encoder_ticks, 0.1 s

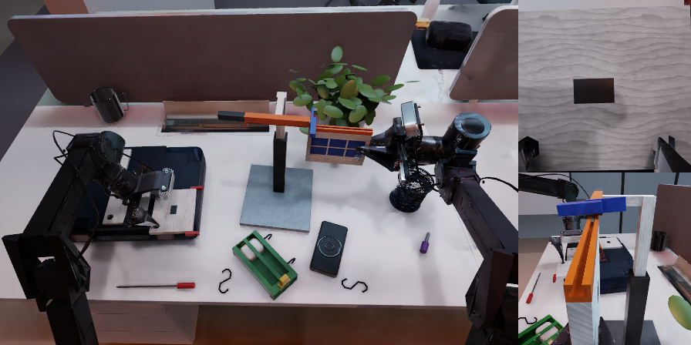R joints -8 116 95 33 -91 9, 480 -176 295, 9 100 -2, 100 -9 0, 11. L joints 7 125 117 -82 23 94, 429 297 108, 4 -40 -91, -100 -8 0, 74. Camera 4 -4 815, 61 6 -79, 5 -100 -3
1959,3372,3126,2426,1015,2152,11,2131,3466,3380,1113,2315,3114,74

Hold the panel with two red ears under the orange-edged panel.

1959,3372,3125,2427,1015,2153,0,2132,3461,3379,1104,2308,3117,67
